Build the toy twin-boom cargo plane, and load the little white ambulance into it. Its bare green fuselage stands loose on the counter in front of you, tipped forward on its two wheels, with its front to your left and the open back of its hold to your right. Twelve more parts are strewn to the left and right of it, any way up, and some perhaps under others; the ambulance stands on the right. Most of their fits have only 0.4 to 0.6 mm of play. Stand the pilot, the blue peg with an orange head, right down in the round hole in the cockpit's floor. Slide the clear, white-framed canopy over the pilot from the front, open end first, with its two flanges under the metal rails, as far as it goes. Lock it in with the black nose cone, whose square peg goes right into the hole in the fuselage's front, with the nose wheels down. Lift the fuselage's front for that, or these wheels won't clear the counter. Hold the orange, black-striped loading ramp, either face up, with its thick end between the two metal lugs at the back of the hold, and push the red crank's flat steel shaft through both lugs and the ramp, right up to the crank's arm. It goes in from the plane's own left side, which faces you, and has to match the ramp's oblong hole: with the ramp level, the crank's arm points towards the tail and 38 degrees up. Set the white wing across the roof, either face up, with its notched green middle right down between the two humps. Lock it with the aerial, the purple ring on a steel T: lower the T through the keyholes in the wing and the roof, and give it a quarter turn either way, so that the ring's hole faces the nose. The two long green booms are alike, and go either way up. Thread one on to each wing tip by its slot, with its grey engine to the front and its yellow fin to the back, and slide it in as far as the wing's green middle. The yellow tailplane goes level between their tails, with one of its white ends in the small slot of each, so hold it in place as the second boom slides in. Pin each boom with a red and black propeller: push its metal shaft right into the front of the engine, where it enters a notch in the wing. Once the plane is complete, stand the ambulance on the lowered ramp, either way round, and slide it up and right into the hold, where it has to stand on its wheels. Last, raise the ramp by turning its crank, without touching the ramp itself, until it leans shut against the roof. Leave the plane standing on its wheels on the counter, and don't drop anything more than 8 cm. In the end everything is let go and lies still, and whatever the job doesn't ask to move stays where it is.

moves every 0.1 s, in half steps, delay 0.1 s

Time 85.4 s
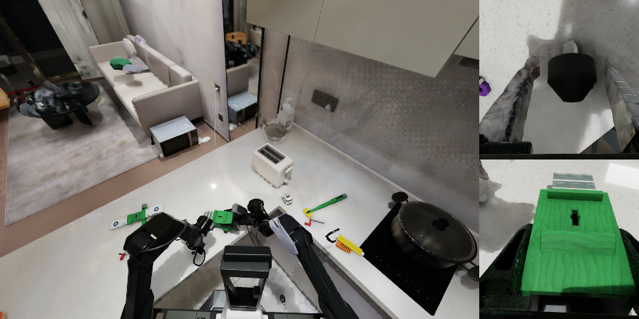C546 R477728374406527519520500598066 L446737345480595525583530454061

hold
L500500500502500500466
L500500500502500500466
L500498500500500500478
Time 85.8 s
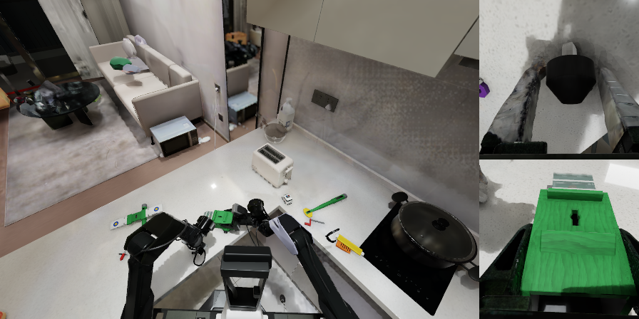C546 R477728374406527519520500598066 L446738345480595525584530454044

L498498500500500500489
L498498500500500500489
L500500498500500500489
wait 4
R502500500 L502490502
R504502502500500504490 L502480502502502498490
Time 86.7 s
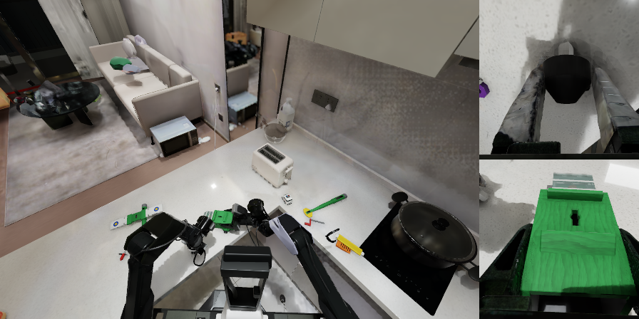C546 R477728374406527519520500598066 L446738344480595525583530454039

R506500502500500508490 L501454514508514494490
R504498500503500510490 L498432526511524487490
R506500500503500510490 L495422542519536479490
R506500500505500512490 L491422553523546475490
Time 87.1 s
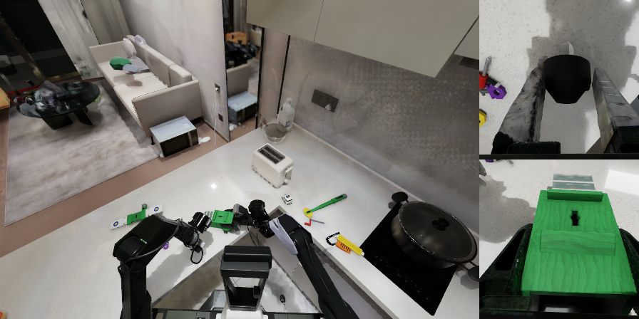C546 R478728374404522519520501598066 L446729347489595530577527443039

R506500500505500512490 L487432557526550472490
R504500498505500512490 L483442559526550472490
R504500500505500512490 L481460559526552472490
R504500500503500512490 L482470561525552475490
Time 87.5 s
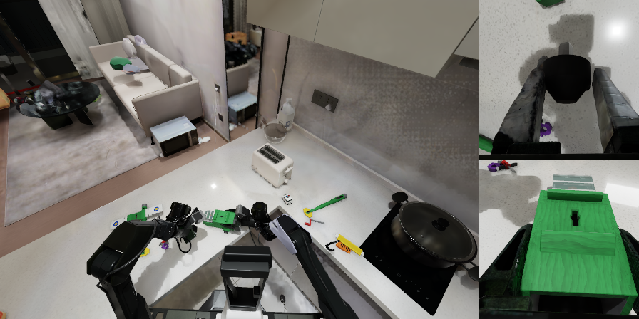C546 R479728374403514519520500598066 L446717357523588542554524419039

R504500500502500508490 L479488559525550475490
R504500500502500506490 L479502559523550475490
L477520557521552475490
L479530559519552475490
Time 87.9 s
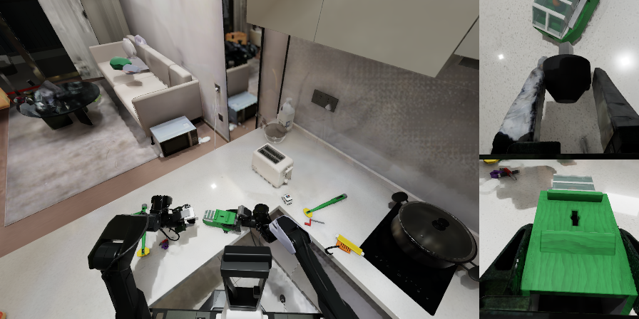C546 R479727374402509520520500598066 L445714367556573540523533408039

L479546557517552475490
L481554557517552475490
L483562553515544477490
L487564549513540479490
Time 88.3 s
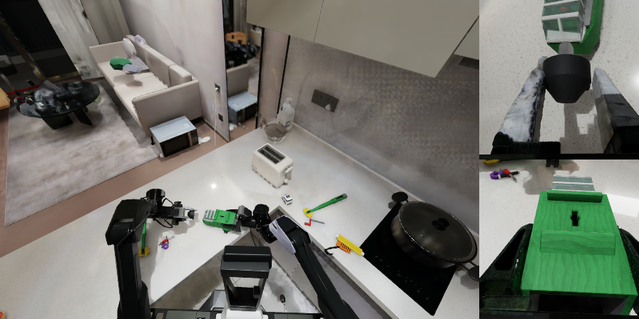C546 R479727374402509520520500598066 L443721377580556522493545411039

L500558532509530485490
L511550523503520490490
L517530509502510494490
L516518503
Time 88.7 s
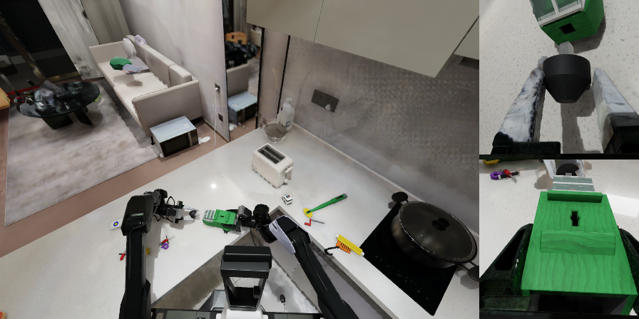C546 R479727374402508520520501598066 L442731382588547509481551416039

L512506499
L506500500
L504496502
L502496502
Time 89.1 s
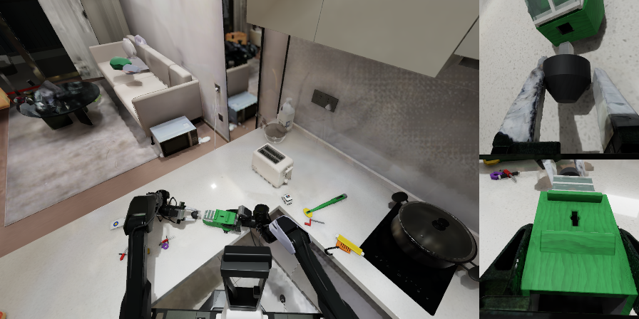C546 R479727374402508520520501598066 L444733382588546508481552417039

L502496502
L502496502
hold
L508496498502498498490
L512496497506496498490
L514496493
L514498493
L508500496
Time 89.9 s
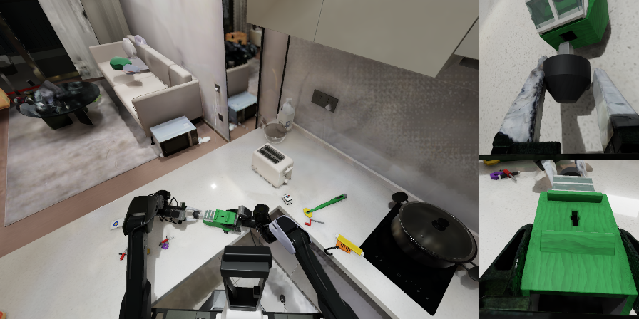C546 R479727374402508520520501598066 L446732382589545511483554418039

L504500498
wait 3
L498502500
L496504502
L496506500
L498508498
L498506498
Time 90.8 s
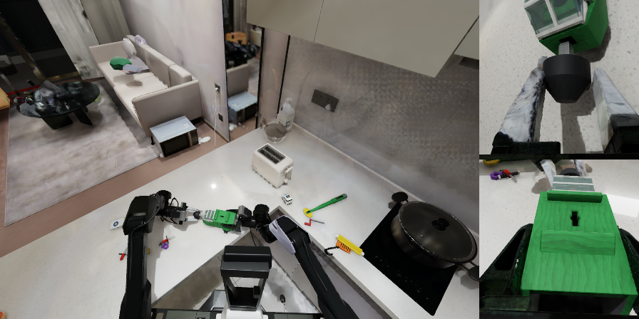C546 R479727374402508520520501598066 L447732381589545511483554418039

L498506498
L498504500
L498504500
L498506500
L498504500
L498504498
hold
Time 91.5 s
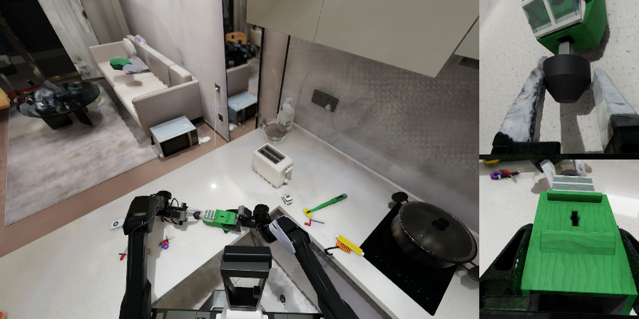C546 R479727374402508520520501598066 L447733381589545511483554418039

hold
hold
L502498500500500500509
L506496500
L508496498
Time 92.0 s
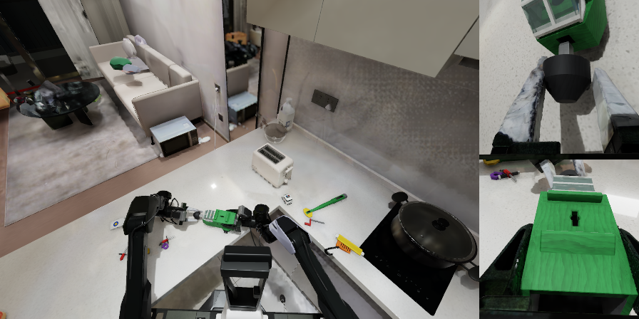C546 R479727374402508520520501598066 L447733381589545511483554418040

L510498497
L516496497
L518494497
L518494497
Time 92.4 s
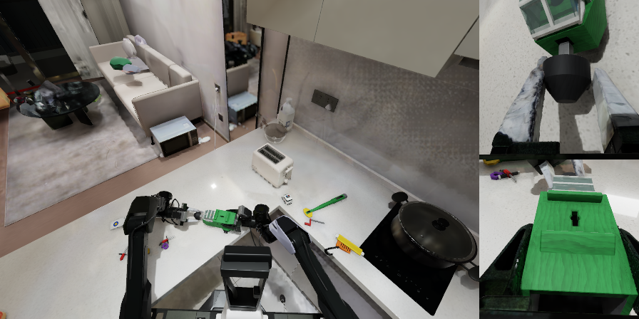C546 R479727374402508520520501598066 L447734381588545512484554417040

L520494497
L520494497
L518494495
L518494495
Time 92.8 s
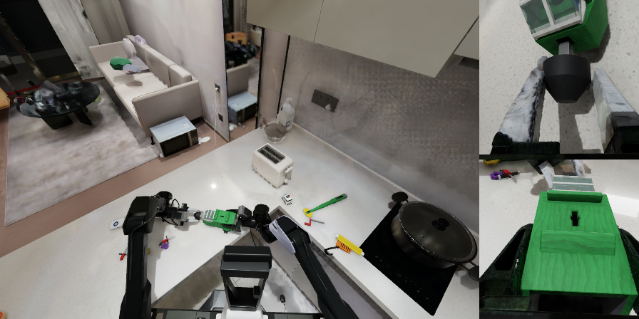C546 R479727374402508520520501598066 L447734381588546513484554417040

L518494495
L518494495
L518494495
L518494495
L518494497
L518494495
L518496495
L518494495
L518494495
L518494495
L510496497
L502496498
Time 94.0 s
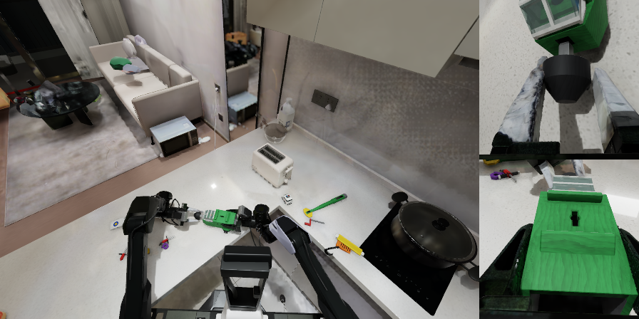C546 R479727374402508520520500598066 L447734381588546513484554417040

L496496500
L488496501
L482498503
L476502505
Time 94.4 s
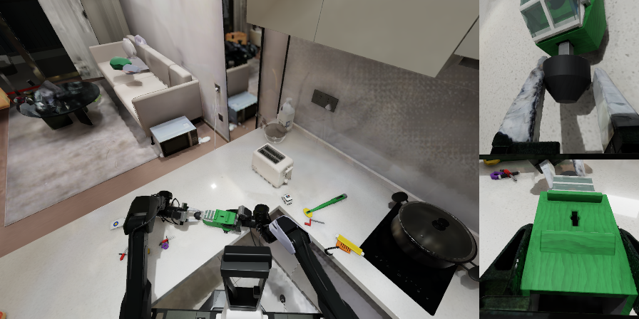C546 R479727374402508520520500598066 L448733381589545510482554418040

L478502505
L486502505
L490500503
L492500502
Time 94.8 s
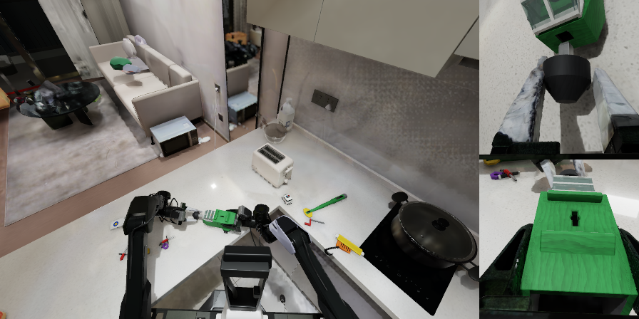C546 R479727374402508520520500598066 L446733381589545510482554418040

L492500502
L492502502
L494502500
hold
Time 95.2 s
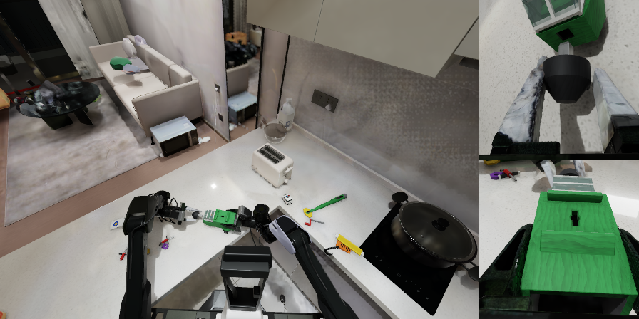C546 R479727374402508520520500598066 L445733381589545510482554418040

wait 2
L504498498498498502490
L512496495
L514494495
L516490497
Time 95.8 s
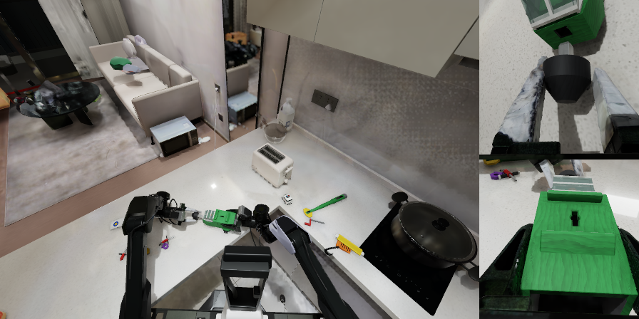C546 R479727374402508520520500598066 L445733381588545511484553417039

L510494499
L506496500
L504498500
L504498500
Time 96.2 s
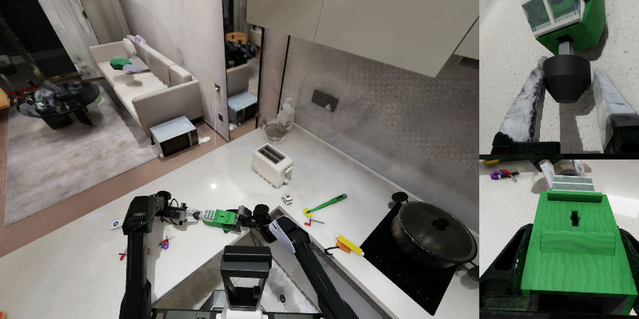C546 R479727374402508520520500598066 L446733381588545511484553417039

L504498500
L504498500
L504496500
hold
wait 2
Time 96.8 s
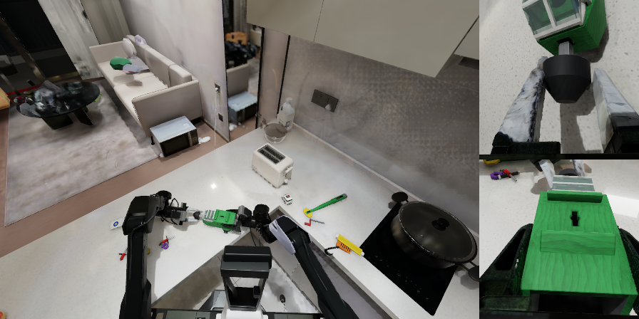C546 R479727374402508520520500598066 L447732381588546511483553417039

hold
L500502502500500500509
hold
L506502500
L510502497
L514500497
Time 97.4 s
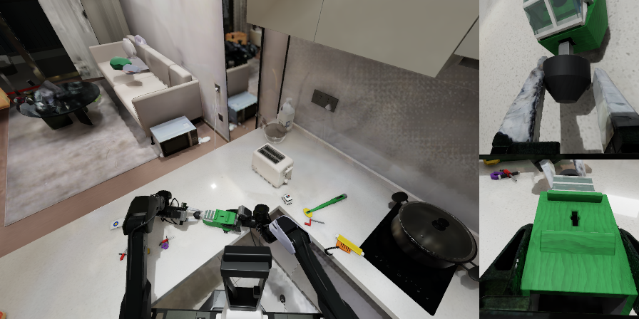C546 R479727374402508520520500598066 L447733381588546511483553417040

L514498497
L512498497
L510498497
L504498500
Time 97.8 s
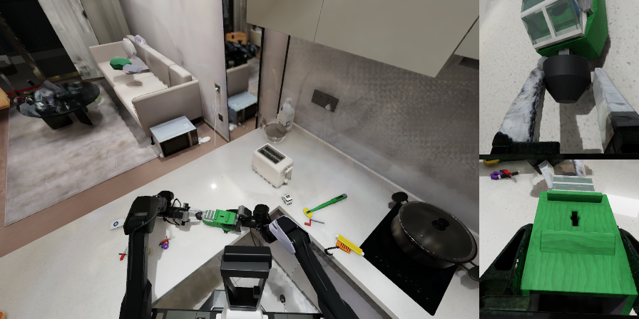C546 R479727374402508520520500598066 L450733380588546511483553417040

hold
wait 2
L504500498
L506500498
L512500497
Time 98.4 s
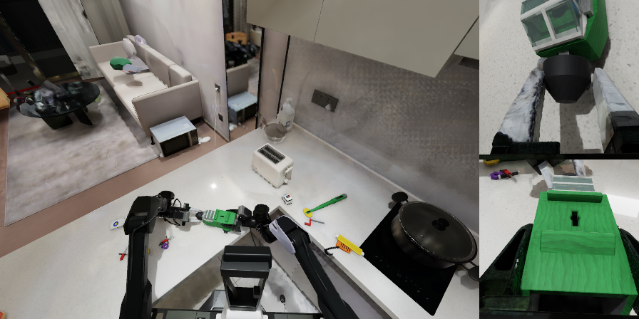C546 R479727374402508520520500598066 L450733380588546511483553417040

L514500497
L516502497
L516502497
L514502497
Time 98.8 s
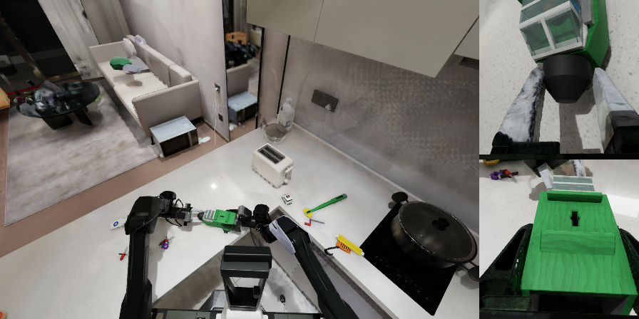C546 R479727374402508520520501598066 L452733380588546512484553417040

L516502497
L516502497
L516502497
L514500497
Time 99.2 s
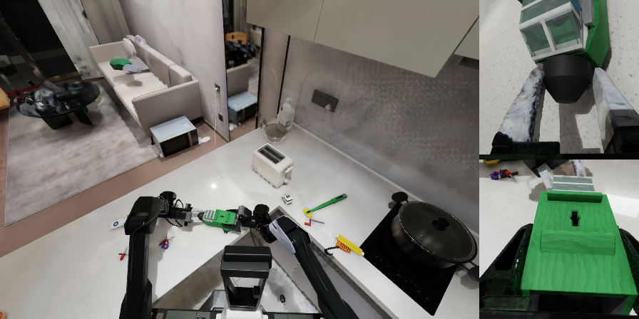C546 R479727374402508520520501598066 L452733380588546512484553417040

L512500497
L512502497
L512502497
L512500497
L512500497
L512500497
L510500497
L510500497
L512500497
L510500497
L510500497500502500514
L510500495500502500513
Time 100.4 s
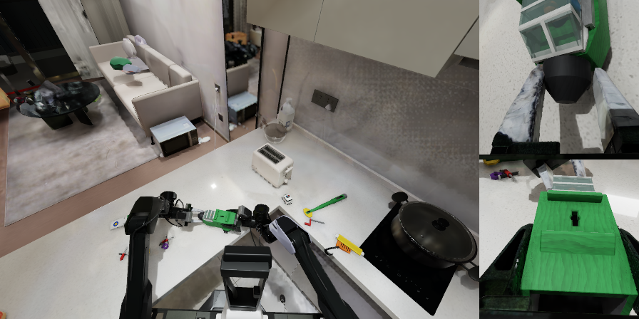C546 R479727374402508520520500598066 L453733380588547513484553417042

L506500496498502498508
L506504494
L506504494
L504504494
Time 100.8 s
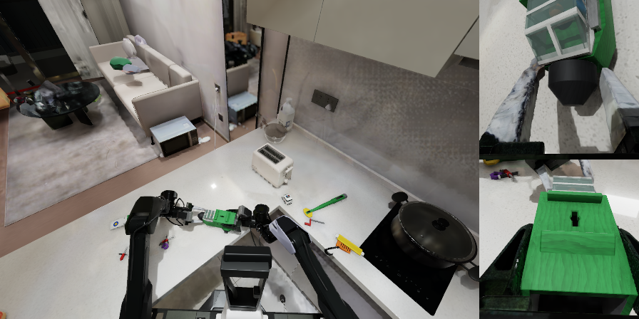C546 R479727374402508520520500598066 L453732381588547513483555418051

L496500494
L490498493
L474480494
L460462494502498502500
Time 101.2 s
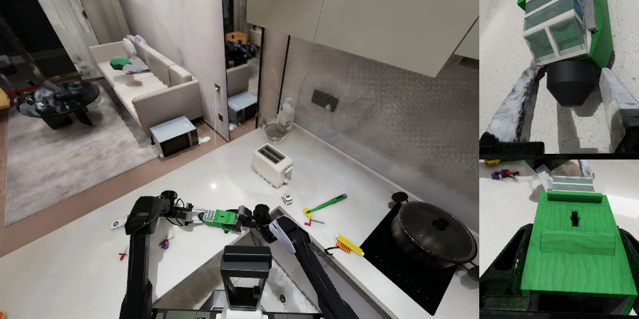C546 R480727374402508519519500598066 L454732379588546510482553417051

L452436495517490513500
L450408495529484522500
R498498500 L463382478540482530500
R496494500 L470372472548482535500
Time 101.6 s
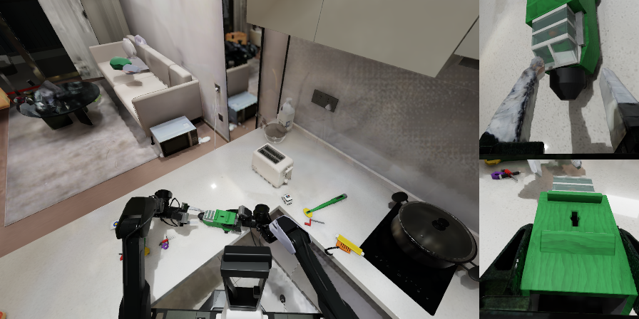C546 R480727374402508519519500598066 L450721374584552516480557420052

R490492501500506498490 L474364465552482537500
R486488499500508498490 L478362463552482537500
R478490495500514498490 L478370463548482533500
R469490492498516498490 L478376465544482531500
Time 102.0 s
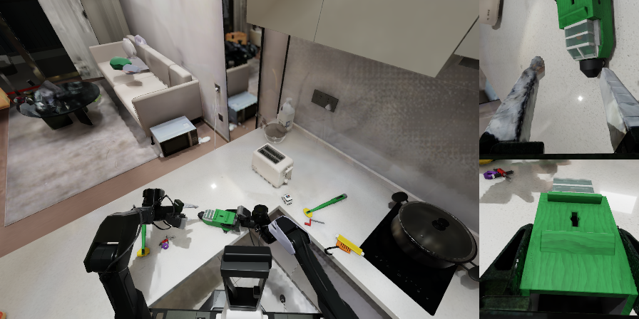C546 R478727375404510525525500597066 L447699367568562540471573437052

R463490488498518498490 L481408479533486522500
R461492486498518498490 L485436489525490515500
R463494484498516498490 L482472499513492509500
R463494484498514498490 L484486505508494506500
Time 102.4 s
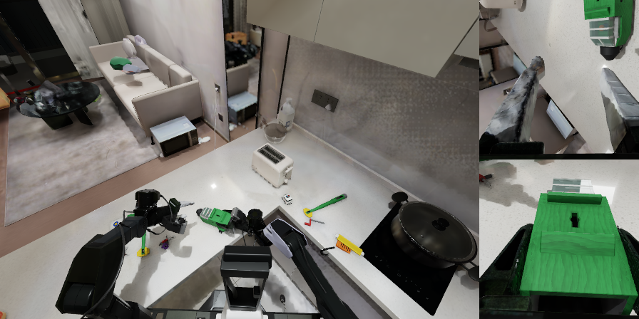C546 R474727375409513539540500592066 L447684362557561555465579449052

R471496486498506498490 L483490509506494504500
R477496487498500498490 L483490509506494504500
R485500491 L483490509506494504500
R485500489498496498490 L483488511506494504500
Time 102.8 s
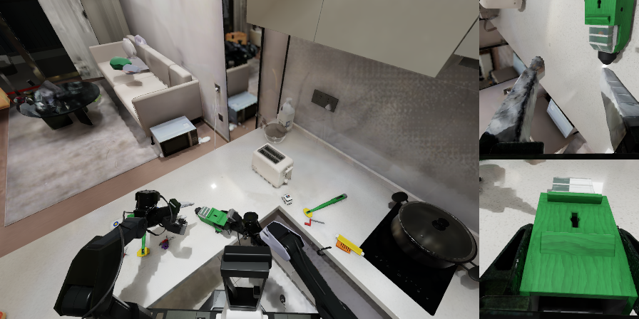C546 R471727375412514546546499589066 L447684361557561555464579449052

R487498489 L486490509504496502500
R487498489 L490496505
R487498489 L494496502
R489498489
